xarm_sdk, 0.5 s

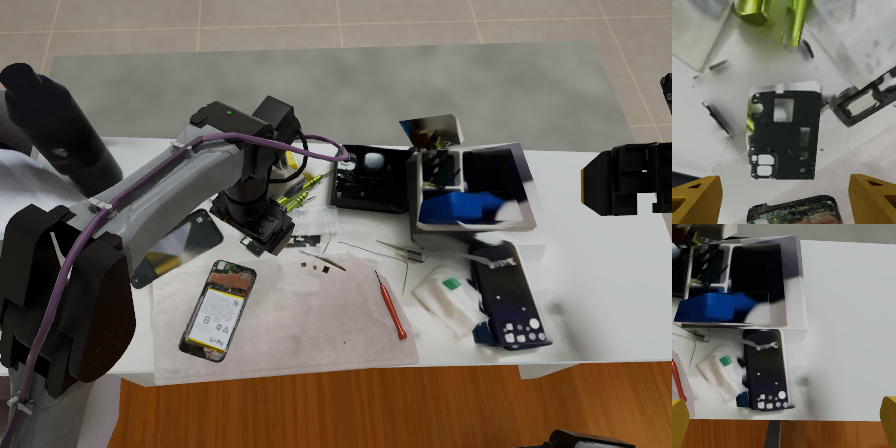R 279 -358 308, 47 -2 -88, -3 -100 0, 93. L 376 70 40, -3 2 -100, -63 -77 0, 61. Camera 54 -4 719, 43 -7 -90, -8 -100 4
right.set_servo_cartesian([278.5, -358.0, 308.3, 179.8, -28.0, -1.4])
right.set_gripper_position(850)
left.set_servo_cartesian([375.5, 70.4, 40.0, 179.8, 1.9, -39.4])
left.set_gripper_position(557)

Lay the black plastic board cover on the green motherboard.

right.set_servo_cartesian([278.5, -357.9, 308.5, 179.8, -28.1, -1.4])
left.set_servo_cartesian([378.3, 70.3, 15.8, 180.1, 0.5, -39.6])
left.set_gripper_position(549)
